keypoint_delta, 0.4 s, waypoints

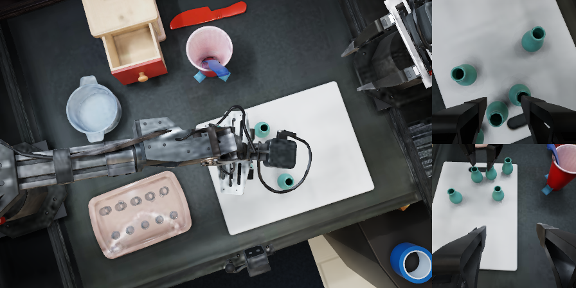R 244 534 178, -70 65 -29, -39 -1 92, 61. L 65 660 34, 36 93 -3, -6 -1 -100, 43. Camera 753, 0 100 9, 100 0 0

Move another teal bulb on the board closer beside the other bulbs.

R500500500500500500500500500 L581501446507499511498499503
